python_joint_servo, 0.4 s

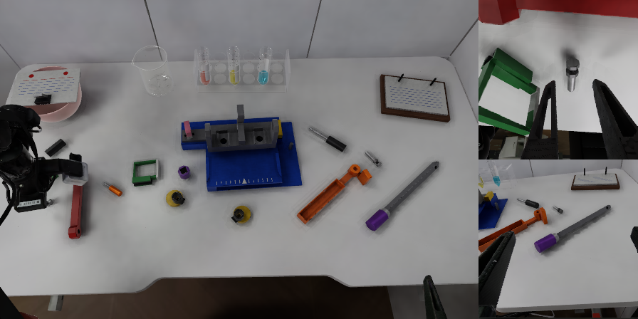R joints 1 2 -1 -1 -1 5, 129 -330 146, 100 -1 -5, -1 -100 -4, 94. L joints 13 119 -82 52 9 88, 321 428 37, -5 16 -99, -97 -24 1, 28. Camera 68 17 696, 46 -1 -89, -1 -100 0
right.servo_j([0.010, 0.031, -0.011, -0.010, -0.021, 0.092])
right.gripper.move(0.094)
left.servo_j([0.228, 2.083, -1.436, 0.913, 0.150, 1.533])
left.gripper.move(0.028)

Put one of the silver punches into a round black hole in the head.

left.servo_j([0.232, 2.110, -1.401, 0.864, 0.150, 1.534])
left.gripper.move(0.027)
